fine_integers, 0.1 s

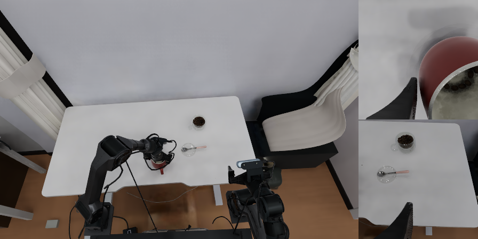R 102 -306 344, 76 3 -64, 6 -100 2, 100. L 275 53 68, 11 -2 -99, -27 -96 -1, 91. Camera -163 -49 1139, 54 -2 -84, -7 -100 -2
10231,-30605,34352,-28423,-921,-13212,9980,27470,5326,6805,31041,-4219,1796,9123

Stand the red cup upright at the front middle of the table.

10232,-30611,34355,-28425,-922,-13214,9980,27575,5023,5901,30945,-4274,1851,5077
